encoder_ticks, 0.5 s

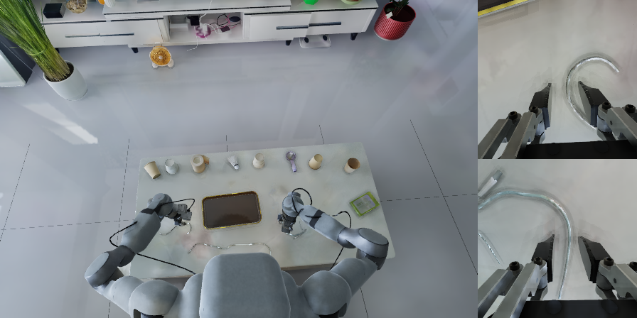R joints -21 41 -50 86 -49 29 -58, 366 -256 15, 0 0 -100, 23 97 0, 30. L joints 36 -44 23 -77 19 11 64, 396 276 15, -2 -17 -99, -99 10 0, 31. Camera 41 12 1477, 44 -2 -90, -3 -100 1
1804,2514,1481,3027,1493,2380,1388,30,2453,1549,2306,1171,2263,2175,2774,31

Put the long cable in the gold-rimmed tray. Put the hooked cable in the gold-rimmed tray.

1804,2517,1480,3021,1488,2380,1394,29,2452,1545,2307,1177,2264,2172,2771,30
